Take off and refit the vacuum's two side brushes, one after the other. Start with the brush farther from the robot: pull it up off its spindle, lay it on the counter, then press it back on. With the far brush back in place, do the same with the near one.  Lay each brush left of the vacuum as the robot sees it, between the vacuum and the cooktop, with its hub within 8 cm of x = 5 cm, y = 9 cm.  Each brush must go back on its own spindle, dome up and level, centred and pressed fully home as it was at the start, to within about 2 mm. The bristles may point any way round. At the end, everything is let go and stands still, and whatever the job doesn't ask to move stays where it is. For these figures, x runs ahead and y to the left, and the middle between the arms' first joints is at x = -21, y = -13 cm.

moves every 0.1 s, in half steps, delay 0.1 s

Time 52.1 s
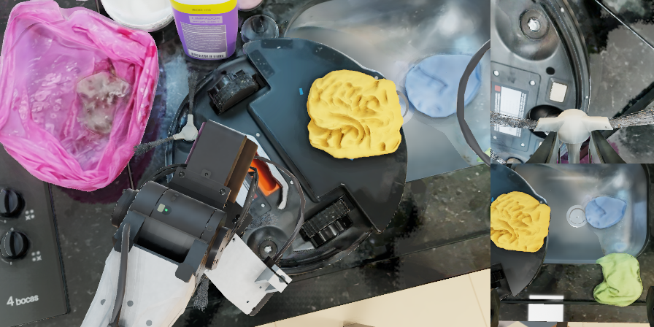C576 R571623300487589543596501526098 L486669269505599509437511423022

L408528471488474505490
L432524474489482503490
L432528474489484503490
L427532472489482503490
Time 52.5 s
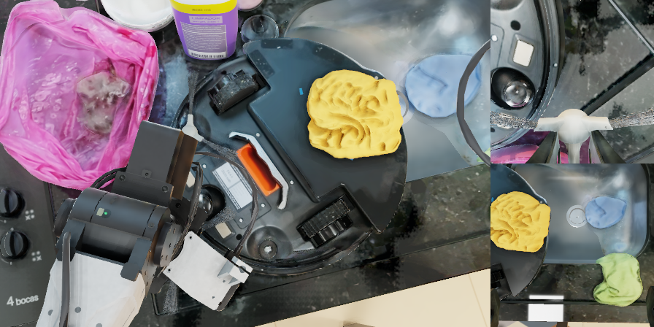C576 R571623300487589543596501526098 L474669268504600508449509414022

L411534470489478503490
L437528473489486503490
L441538474489486503490
L436550475489484501490
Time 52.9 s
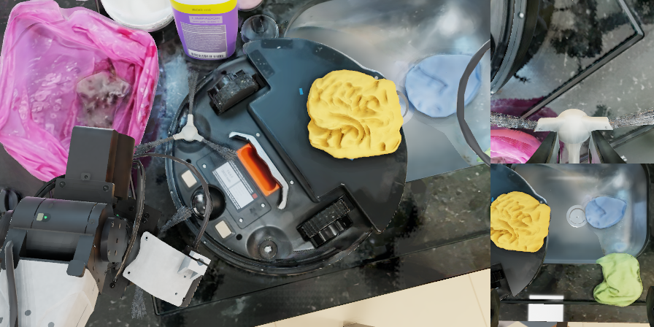C576 R571623300487589543596501526098 L463671266502600506460507409022

L423560471487478503490
L439570473487476501490
L459578475487476501490
L474582472485478502490
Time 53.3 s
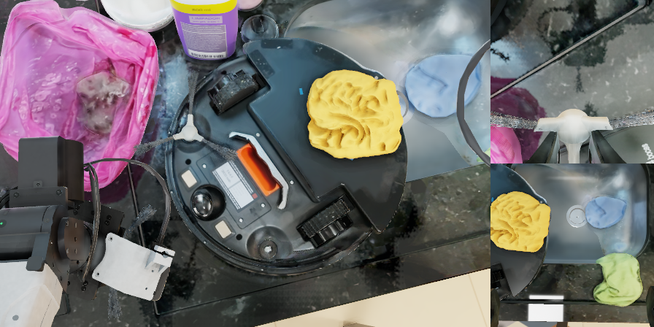C576 R571623300487589543596501526098 L452677266501600507473507404022

L483570471483482502490
L489564472483480502490
L490560475483480502490
L491560473483480502490
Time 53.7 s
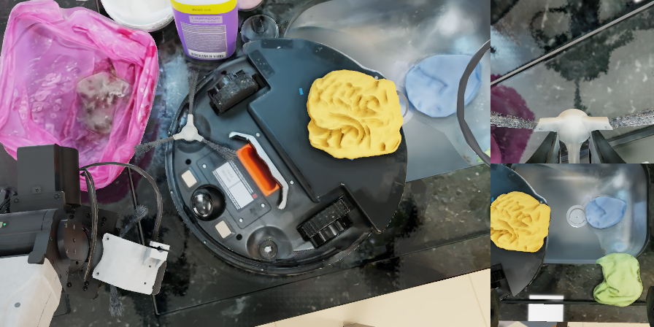C576 R571623300487589543596501526098 L451684266501600506481506402022

L491556471483482502490
L491552471485484502490
L491546471485486502490
L493546471485490502490
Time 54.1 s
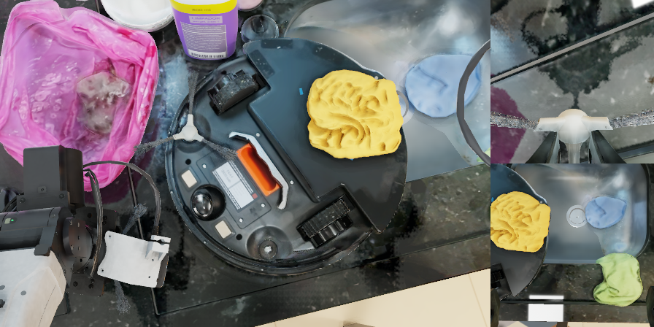C576 R571623300487589543596501526098 L451687265502600504488504401022

L493548473487494503490
L493550471487496503490
L494544469485496502490
L494538469485496502490
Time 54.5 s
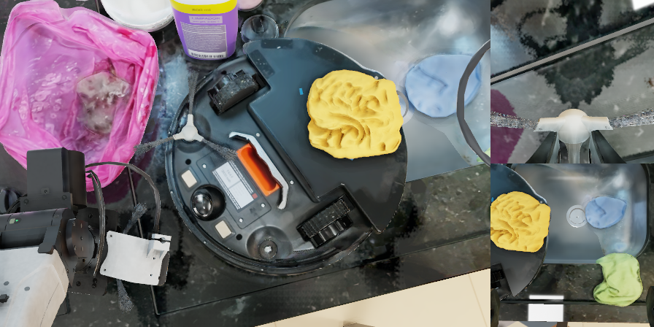C576 R571623300487589543596501526098 L451689265501600504489504401022

L493534471487496503490
L493532471487496503490
L493532471487498503490
L493532471487498503490
L494526478489498503490
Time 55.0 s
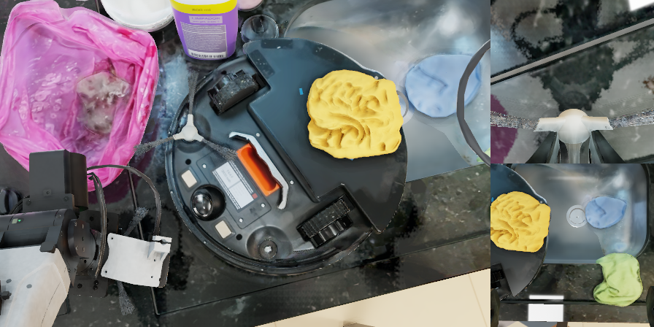C576 R571623300487589543596501526098 L451692263501600501490501401022

L495514488495498503490
L497506495
L499502498
hold
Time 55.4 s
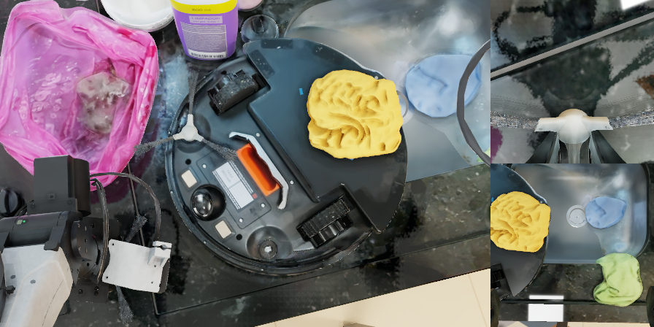C576 R571623300487589543596501526098 L450694262500600498490498400022

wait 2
L500498500500500500533
L499496502502500499533
L500484508508500500524
L501472513513500499500
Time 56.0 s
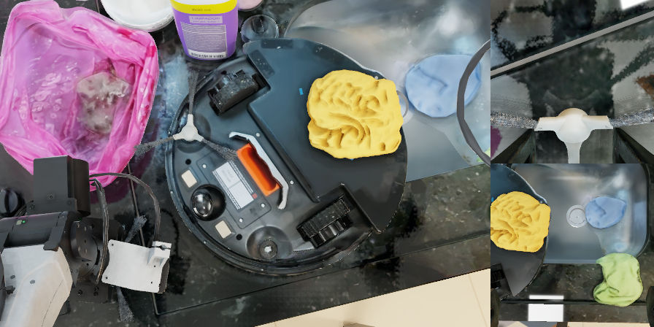C576 R571623300487589543596501526098 L450694262500600499491499400053

L502458517519502499500
L503450521525502498500
L504454518523502498500
L507462514518502496500
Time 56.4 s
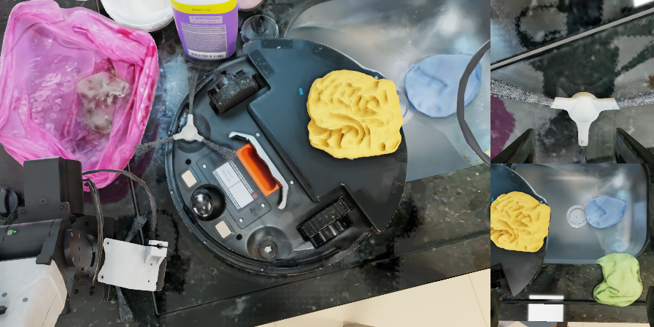C576 R571623300487589543596501526098 L449688264499600508491508401053

L508476508511502497500
L509484506507502496500
L507486504505502495500
L507486504505502495500
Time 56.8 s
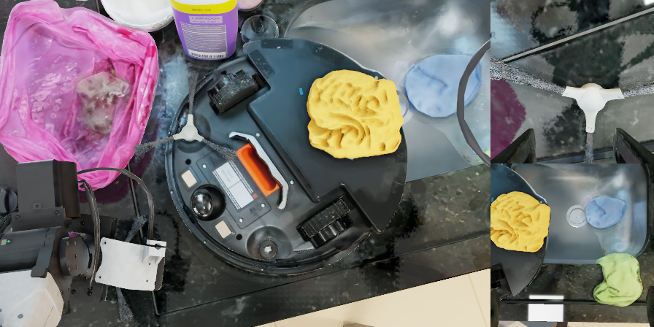C576 R571623300487589543596501526098 L449687265499599510492510401053

L507488504505502495500
L509486505505502495500
L507488504505502497500
L505494503
L502496501
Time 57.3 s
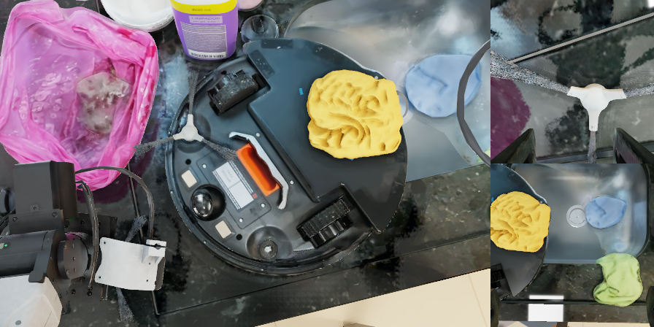C576 R571623300487589543596501526098 L450685265500599513492513401053

hold
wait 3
L503514497494500500500
L504526493489498501500
L505530491487498501500
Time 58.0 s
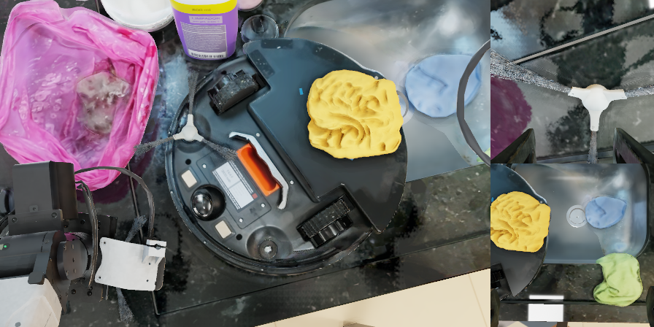C576 R571623300487589543596501526098 L450685265501599513491513401053

L504536486484496500500
L502536486483498502500
L502534486485498502500
L502532486485498502500
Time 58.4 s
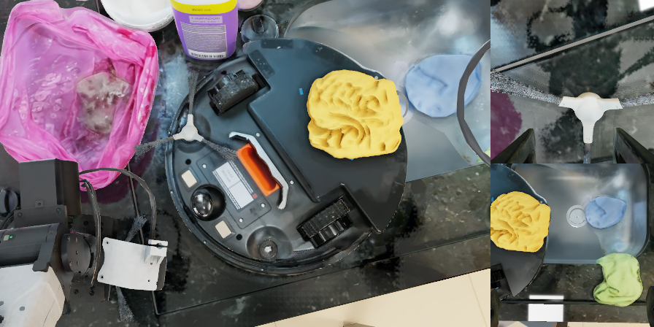C576 R571623300487589543596501526098 L450689264501600507492507401053

L501528488487498503500
L499530487487498503500
L499528487486498505500
L497528487486498505500
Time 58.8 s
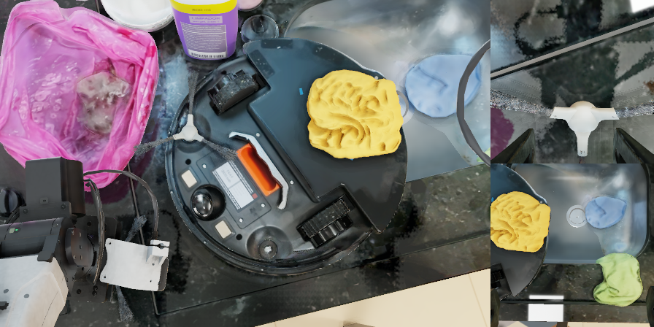C576 R571623300487589543596501526098 L450691263502600503492503400053

L499522489489498503500
L498516491493498504500
L498514493495498505500
L498514493495498505500
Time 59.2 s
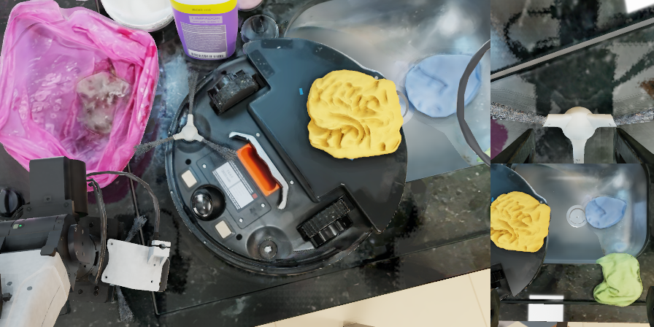C576 R571623300487589543596501526098 L450692263502600501492502400053

L498514491493498504500
L498514491493498504500
L498512493493498502500
L499508496
L499504498
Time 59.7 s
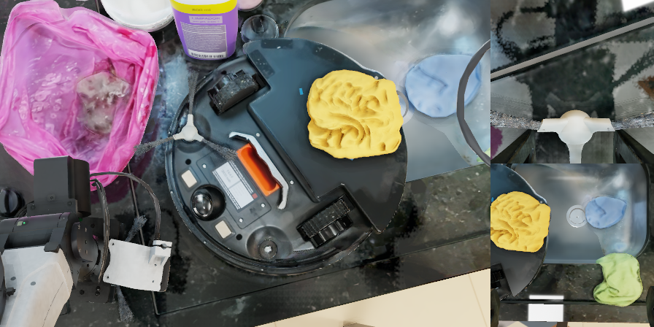C576 R571623300487589543596501526098 L450694262500600499492499400053

hold
hold
L500502500500500500479
L500502500500500500479
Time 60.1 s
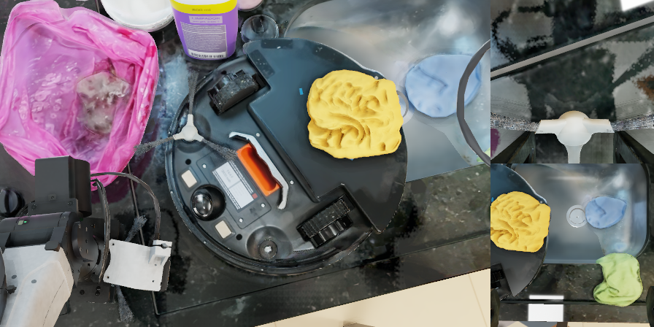C576 R571623300487589543596501526098 L450694262500600498493498400043

L501502498500500500482
L501502498500500500492
L500502500500500500489
L501500502500500500493
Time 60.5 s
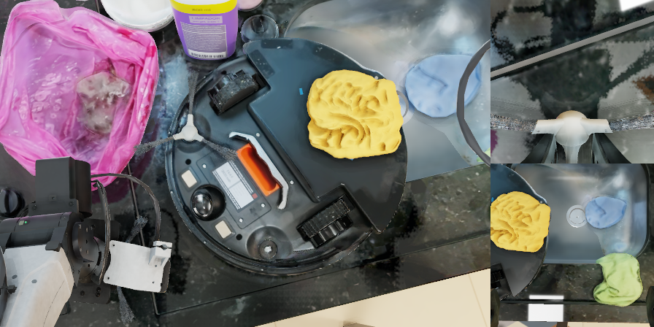C576 R571623300487589543596501526098 L450694261500600498493498400023

L501500502502500501477
L501500502502500501478
L499500502500500500479
L502500501
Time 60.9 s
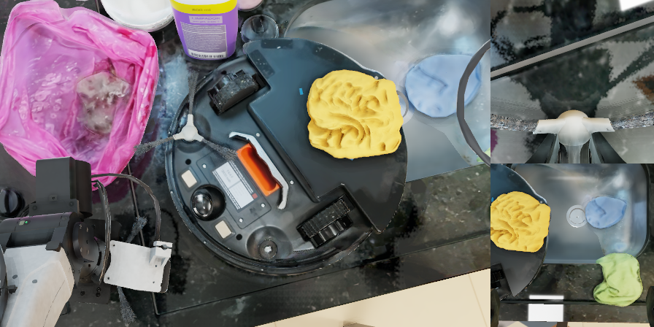C576 R571623300487589543596501526098 L450694261500600498493498400022

L499498502
L499498502
L502486509508500500490
L500472515515500500490
L505440514515500500490
L506412508511500499490
L530392512511510499490
L551382528517518498490
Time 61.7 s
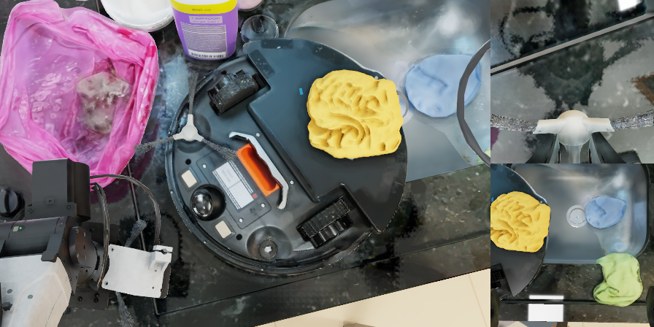C576 R571623300487589543596501526098 L452686260500600498491498400022

L569402529517526498490
L575424528515526498490
L574444524513524497490
L577454523511524497490
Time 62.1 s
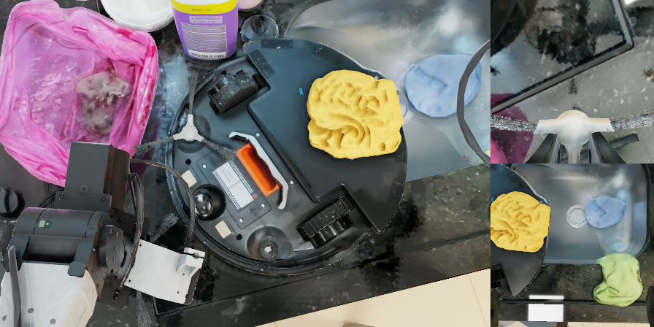C576 R571623300487589543596501526098 L464675263500600502474502403022

L579460521509526496490
L577464521507526498490
L579472521507524496490
L581476522507526496490
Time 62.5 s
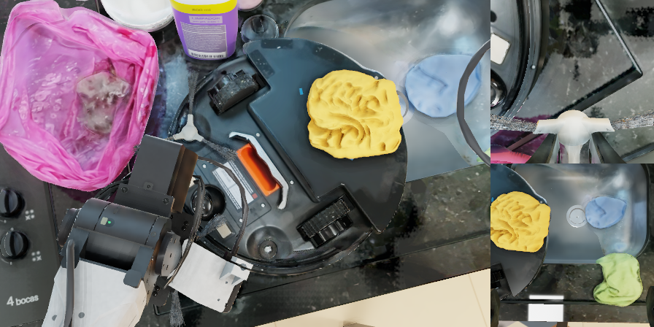C576 R571623300487589543596501526098 L478672264501600504458504409022

L579478521508524494490
L583478522510526492490
L585480523513528491490
L577480523515526490490
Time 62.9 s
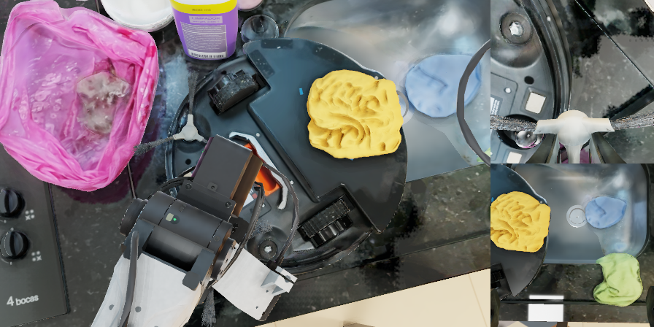C576 R571623300487589543596501526098 L491672266503600507445507417022

L567484522510528492490
L559486520507528496490
L554488521505528495490
L541486517505522495490
